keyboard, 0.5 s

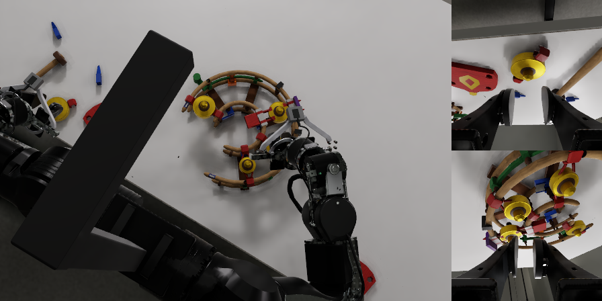R 108 1064 253, -26 79 55, -97 -22 -13, 19. L -394 1133 348, 34 82 46, -80 0 59, 37. Camera 1193, 0 98 21, 100 0 0

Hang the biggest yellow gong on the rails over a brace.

R> a118 r7 w59 i4 q31 l8 x1
